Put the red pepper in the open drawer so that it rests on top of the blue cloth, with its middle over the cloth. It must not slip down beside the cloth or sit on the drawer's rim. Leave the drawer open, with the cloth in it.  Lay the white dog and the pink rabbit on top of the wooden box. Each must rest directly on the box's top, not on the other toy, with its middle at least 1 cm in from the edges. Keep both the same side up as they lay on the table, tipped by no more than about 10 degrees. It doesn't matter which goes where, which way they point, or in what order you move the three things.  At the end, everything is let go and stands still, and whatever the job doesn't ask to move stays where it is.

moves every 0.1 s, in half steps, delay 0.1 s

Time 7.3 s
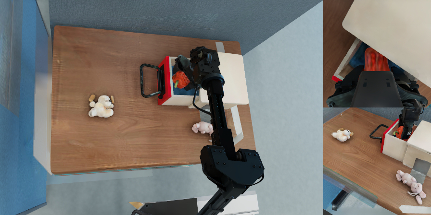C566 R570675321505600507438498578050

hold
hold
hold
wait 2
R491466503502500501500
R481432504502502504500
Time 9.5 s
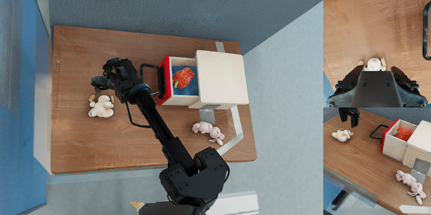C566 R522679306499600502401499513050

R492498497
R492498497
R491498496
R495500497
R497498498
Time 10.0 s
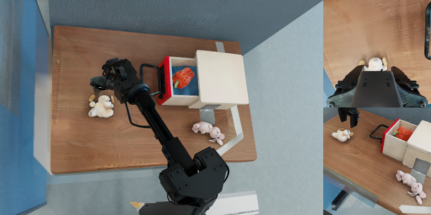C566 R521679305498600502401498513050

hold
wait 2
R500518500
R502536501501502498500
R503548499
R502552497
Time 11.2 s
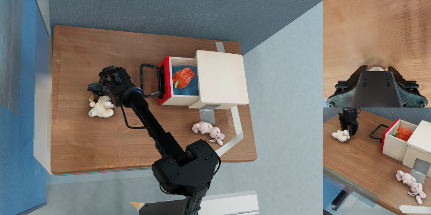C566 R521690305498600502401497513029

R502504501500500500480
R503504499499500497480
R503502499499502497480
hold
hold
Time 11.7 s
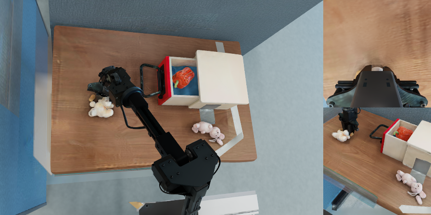C566 R521690306498600502401497513022

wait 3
R506464506502498501490
R508430510
R546412513502494501490
R582398525505488503490
R616406530505490503490
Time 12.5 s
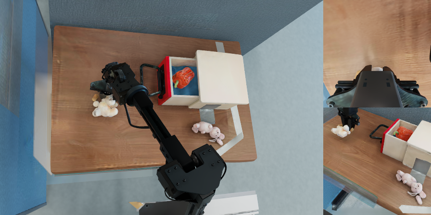C566 R524681305499600499400499506022

R637418535505492503490
R649430535504492501490
R653438533504492501490
R654450531502492501490
R658456529502492501490
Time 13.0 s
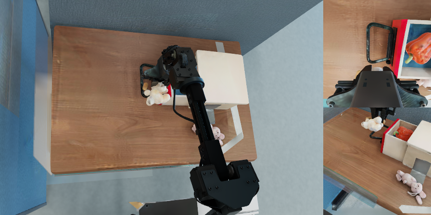C566 R554665312499600500401499488022

R657466526502492501490
R657476523499494502490
R634498518498500503490
R610516514499502502490
R565534502
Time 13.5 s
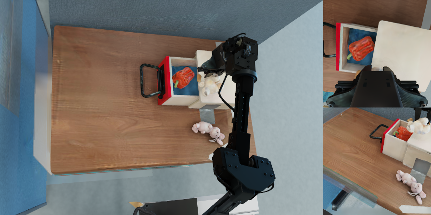C566 R585658318499600503403500477022

R531544496
R509528497
R503510499
R506500499
R504498501
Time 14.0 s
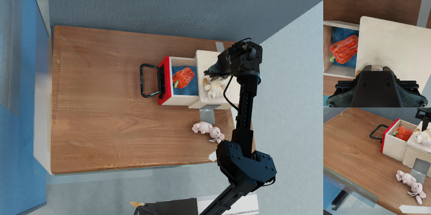C566 R591663318499600500403499478022

hold
hold
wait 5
R500500500500500500531
R501502498500500500531
R500500500500500500525
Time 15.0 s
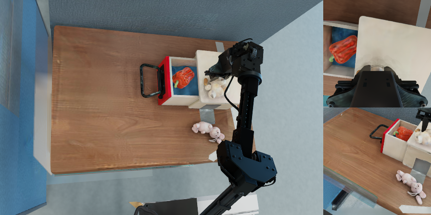C566 R591664318499600501402499478035

R500500500500500500506
hold
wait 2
R500462500
R500424500500502500500
R505426477499492497500
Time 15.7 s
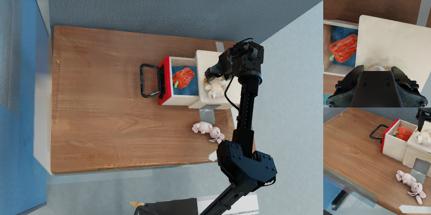C566 R591661318498600500403498478050

R513440454500482493500
R526482417503468488500
R534520393508458484500
R539552382509454482500
R538566384511452483500
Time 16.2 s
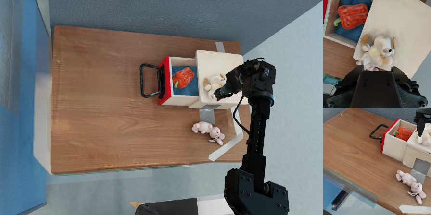C566 R594657305502600502411503455050

R533576402508460488500
R529580419507470490500
R522568452504480493500
R514556471499490497500
R508530491
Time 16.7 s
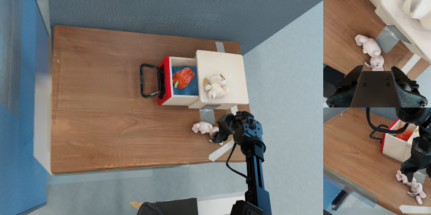C566 R601676284510599512432516429050

R504514493
R501506498
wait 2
R503520499
R503536502
R503546502
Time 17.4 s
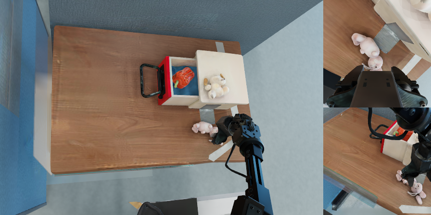C566 R603681285511598515433518428050

R504550501
R503544499
R504536498
R501520498497500501460
R501508498497500501460
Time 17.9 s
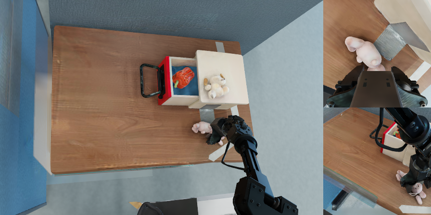C566 R604690286510598514433517428044

R501502498498498499463
R501500498498500499479
R501500498500500500479
R501500498498498499479
hold
hold
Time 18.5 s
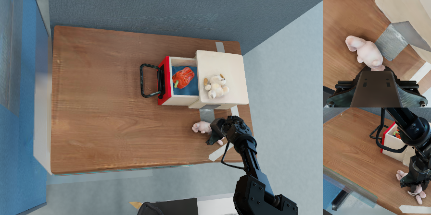C566 R604691285511599513433517427023

hold
hold
R494466501500502500490
R491432503503504499490
R490388505504516498490
R492358509507528497490
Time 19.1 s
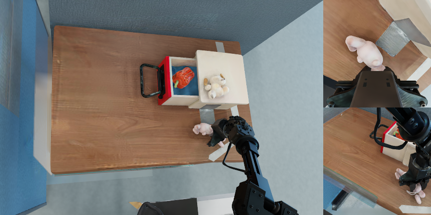C566 R603685283509599509430513430023

R499350535508536495490
R501358553506540494490
R513390587505542496490
R521418611504542498490
R530478627500538500490
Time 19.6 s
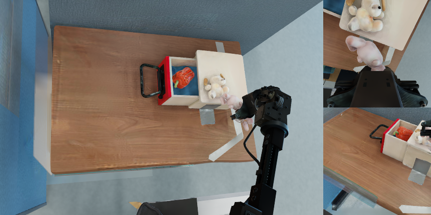C566 R605652295515598509409518462023

R533528629496536502490
R524568599495528504490
R515588572497518501490
R503576533496508502490
R495560511496500502490
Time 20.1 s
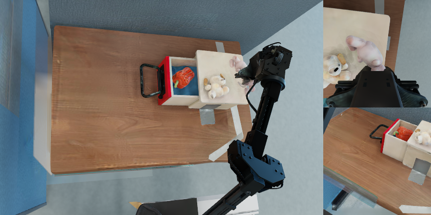C566 R612659317516599503402516487023

R493528503
R493508503
R492498505
R492496505
R492496505
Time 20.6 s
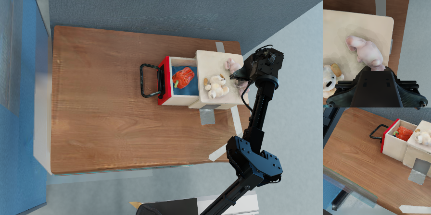C566 R612664318515599502402516487023

R493496507
R494498506
R496500502
hold
hold
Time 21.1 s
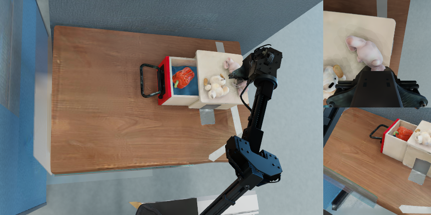C566 R611664318516599503402516487023

hold
hold
R500500500500502500525
R500500500500500500525
R500500500500500500520
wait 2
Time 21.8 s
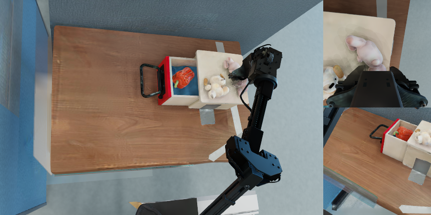C566 R611664318516599503402516487045

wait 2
R493468500500498500500
R487436498502498501500
R492430476501500503500
R503432452501500503500
R513444429
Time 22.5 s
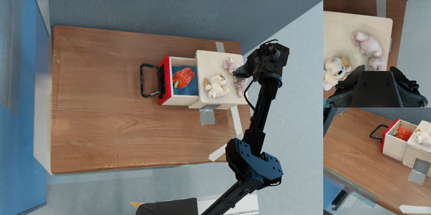C566 R610657318516599503402516487045

R519460417503502499500
R523472429504504501500
R519474445506504499500
R512486470
R507492486
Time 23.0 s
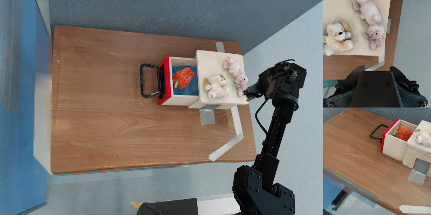C566 R611649302516599503402516486045

R505496496
R505498496
R505496496
R504498498
R504498498
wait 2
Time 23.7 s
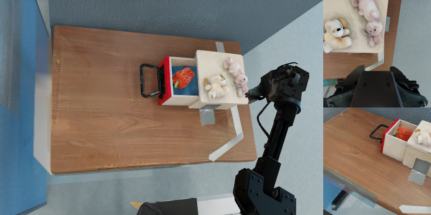C566 R612649301516599503402516486045

hold
hold
hold
hold
hold
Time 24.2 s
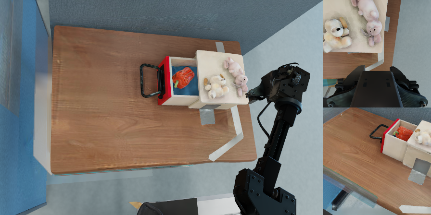C566 R612649301516599503402516486045

hold
hold
hold
hold
hold
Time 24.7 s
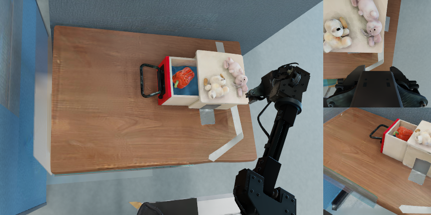C566 R612649301516599503402516486045

hold
hold
hold
hold
hold
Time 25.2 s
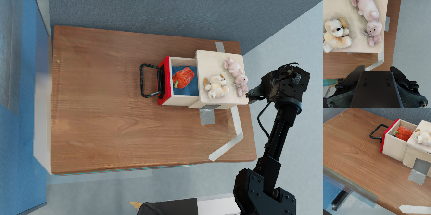C566 R612649301516599503402516486045

done
